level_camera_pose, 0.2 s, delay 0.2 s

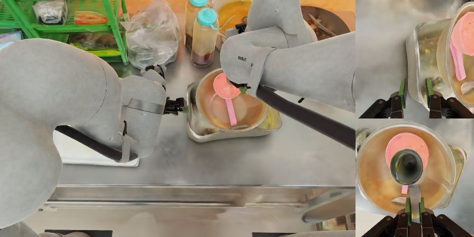R 182 737 453, 0 100 -1, 95 1 30, 16. L -11 837 433, 56 79 27, 83 -55 -10, 35. Camera 924, -2 90 43, 100 2 0
R545684363500600499595501530016 L497709358556579527583445490035

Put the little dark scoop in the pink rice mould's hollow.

R544694363500600500596500530000 L497709358556579527583445489036
